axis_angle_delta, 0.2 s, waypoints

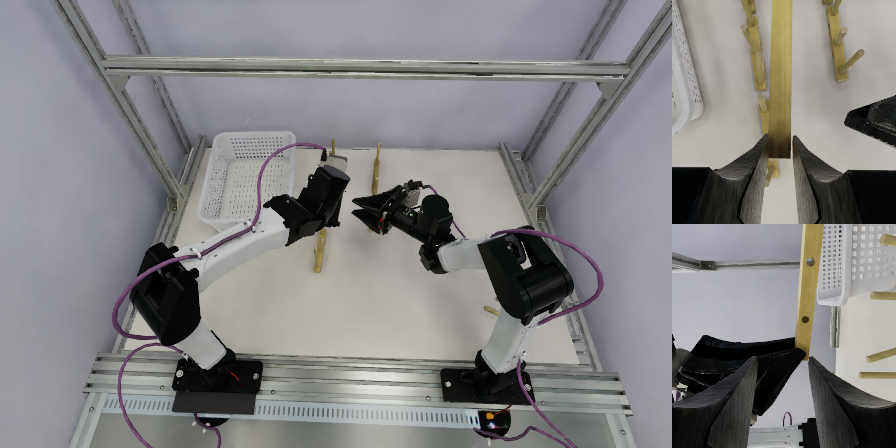R 364 -7 204, 58 82 -2, -3 0 -100, 39. L 356 64 198, 78 -15 -61, -21 -98 -3, 17. Camera -181 15 928, 56 3 -83, 4 -100 -1

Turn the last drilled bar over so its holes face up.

right gripper: 4.0
left position: -0.2 -0.3 1.7; rotation: -0.52 -0.54 -0.66 3.7; gripper: 0.0
